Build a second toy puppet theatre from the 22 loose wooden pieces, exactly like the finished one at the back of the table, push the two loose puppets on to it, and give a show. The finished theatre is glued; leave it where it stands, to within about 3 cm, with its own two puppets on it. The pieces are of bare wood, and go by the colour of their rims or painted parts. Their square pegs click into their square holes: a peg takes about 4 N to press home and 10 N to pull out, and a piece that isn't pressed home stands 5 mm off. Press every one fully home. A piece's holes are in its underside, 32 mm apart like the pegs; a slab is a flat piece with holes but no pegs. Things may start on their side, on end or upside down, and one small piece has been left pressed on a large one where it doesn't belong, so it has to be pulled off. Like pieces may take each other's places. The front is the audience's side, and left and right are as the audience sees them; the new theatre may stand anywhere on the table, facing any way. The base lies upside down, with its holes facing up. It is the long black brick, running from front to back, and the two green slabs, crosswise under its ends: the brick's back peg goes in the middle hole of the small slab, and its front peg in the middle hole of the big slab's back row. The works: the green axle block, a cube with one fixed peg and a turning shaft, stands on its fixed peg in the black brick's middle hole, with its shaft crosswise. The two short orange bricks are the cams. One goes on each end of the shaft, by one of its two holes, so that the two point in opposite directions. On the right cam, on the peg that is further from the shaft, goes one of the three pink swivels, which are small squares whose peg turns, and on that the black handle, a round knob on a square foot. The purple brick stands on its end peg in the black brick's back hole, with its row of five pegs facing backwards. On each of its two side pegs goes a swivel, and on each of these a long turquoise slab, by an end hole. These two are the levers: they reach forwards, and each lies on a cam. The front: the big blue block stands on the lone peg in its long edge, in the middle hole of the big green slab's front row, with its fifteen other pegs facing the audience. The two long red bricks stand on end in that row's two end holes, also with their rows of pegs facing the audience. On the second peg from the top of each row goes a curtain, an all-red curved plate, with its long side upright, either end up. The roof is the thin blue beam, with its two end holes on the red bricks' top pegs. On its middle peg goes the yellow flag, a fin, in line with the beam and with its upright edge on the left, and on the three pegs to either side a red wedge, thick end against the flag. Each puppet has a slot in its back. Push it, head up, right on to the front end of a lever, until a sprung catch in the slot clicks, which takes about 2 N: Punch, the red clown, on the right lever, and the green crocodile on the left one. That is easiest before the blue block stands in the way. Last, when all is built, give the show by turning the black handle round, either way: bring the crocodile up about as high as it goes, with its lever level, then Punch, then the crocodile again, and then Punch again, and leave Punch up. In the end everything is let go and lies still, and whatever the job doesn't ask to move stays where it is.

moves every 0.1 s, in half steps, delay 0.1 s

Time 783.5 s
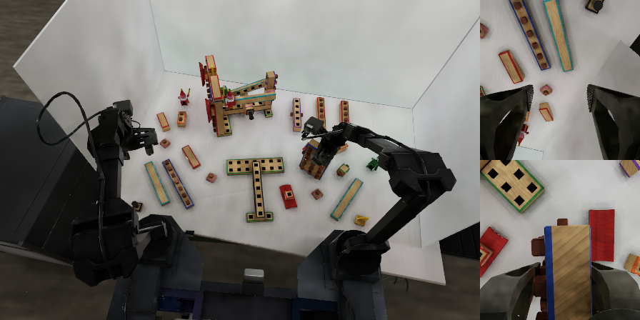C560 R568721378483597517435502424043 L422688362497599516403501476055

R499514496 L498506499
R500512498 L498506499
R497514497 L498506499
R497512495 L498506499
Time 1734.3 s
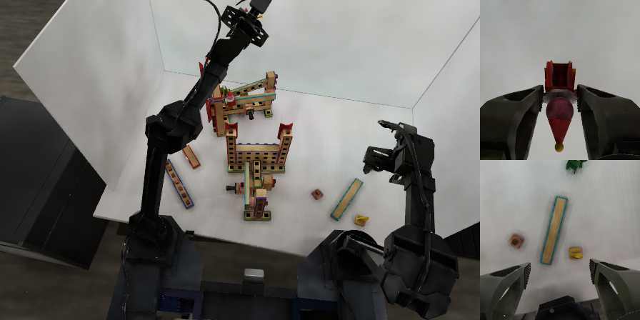C560 R601689344506599514409500541066 L507643466516537592416456532033

R503482522507496496500 L505460495509500494490
R503482522508496498500 L503462497507500494490
R502480524508494498500 L503458497509502494490
R501480522508496498500 L503460497509502494490
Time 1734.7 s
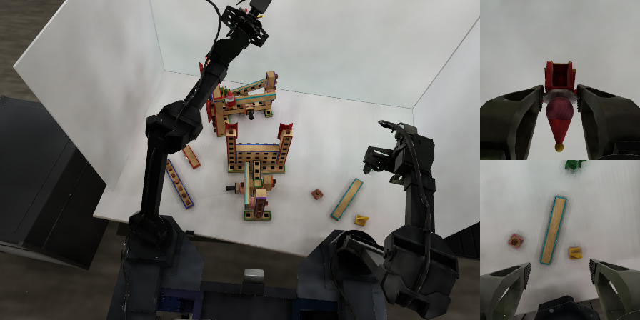C560 R602689344506599514409500541066 L507643466515537591416456532033

R504480524508496498500 L505460497509502494490
R504480524508494498500 L503462495507500494490
R504480524510494498500 L503462495507500494490
R504480524509494496500 L503462495507500494490
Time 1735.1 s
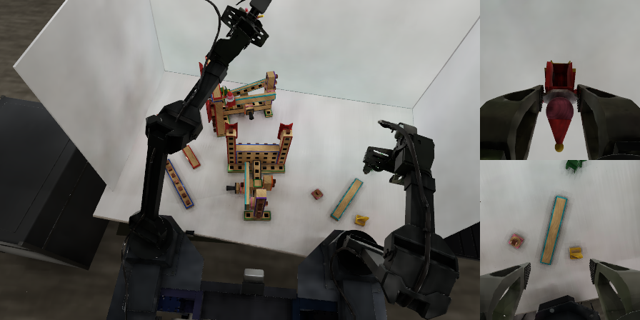C560 R601689344506599514409500541066 L507643466516537591416456532033

R503480522507496496500 L503460497509502494490
R503482522507496496500 L503460497509502494490
R503482522508496498500 L501462498507500494490
R504480524508496498500 L503460495507500494490
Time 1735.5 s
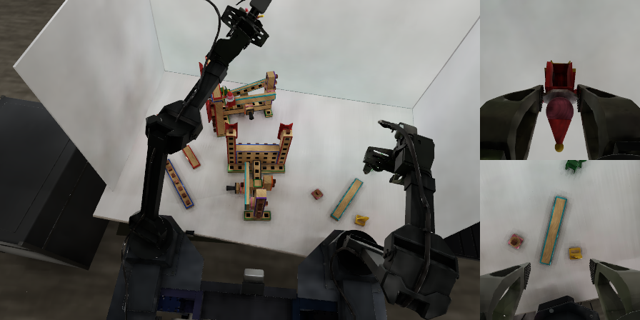C560 R602689344506599514409500541066 L507642466516537592416456532033

R504480524510494498500 L503460497507500494490
R504480524510496498500 L505460497509502494490
R503480522507496496500 L505462497509502494490
R503482522507496496500 L505458497509502494490
